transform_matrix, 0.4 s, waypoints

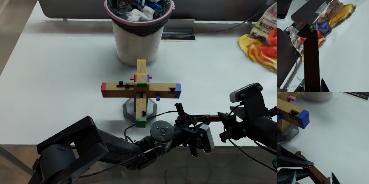R 306 -224 214, 71 39 -58, 48 -88 0, 39. L 328 -191 134, 54 -84 -1, -61 -38 -69, 15. Camera -2 12 716, 58 2 -81, 6 -100 2
right matrix: 0.511 0.477 0.715 0.306 0.274 -0.879 0.391 -0.224 0.815 -0.004 -0.580 0.214; gripper: 0.039
left matrix: -0.581 -0.613 0.536 0.328 -0.375 -0.383 -0.844 -0.191 0.723 -0.691 -0.007 0.134; gripper: 0.015

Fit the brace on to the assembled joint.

right matrix: 0.508 0.477 0.718 0.306 0.272 -0.879 0.391 -0.223 0.817 -0.003 -0.576 0.215; gripper: 0.040
left matrix: -0.296 -0.773 0.561 0.349 -0.498 -0.376 -0.782 -0.166 0.815 -0.511 -0.273 0.167; gripper: 0.000
